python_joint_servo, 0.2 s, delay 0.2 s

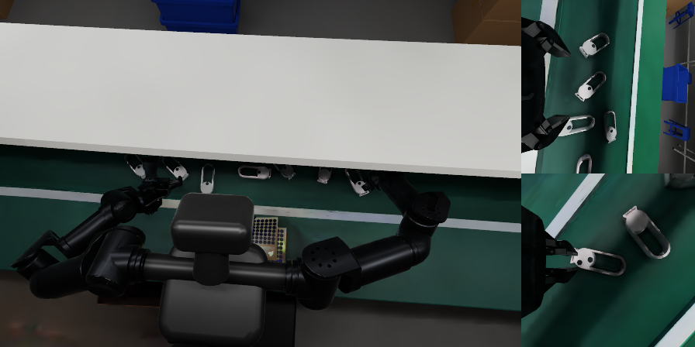R joints -56 -66 89 -78 -41 49 32, 373 -503 64, 0 0 -100, 64 -77 0, 24. L joints 27 59 -8 -129 83 31 50, 329 301 133, 57 5 -82, 9 -100 0, 106. Camera 4 -113 1311, 30 4 -95, 7 -100 -2
right.servo_j([-0.985, -1.145, 1.561, -1.369, -0.721, 0.853, 0.559])
right.gripper.move(0.024)
left.servo_j([0.478, 1.022, -0.133, -2.248, 1.445, 0.542, 0.867])
left.gripper.move(0.106)

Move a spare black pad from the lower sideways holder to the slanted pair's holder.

right.servo_j([-0.965, -1.109, 1.561, -1.310, -0.718, 0.821, 0.558])
right.gripper.move(0.025)
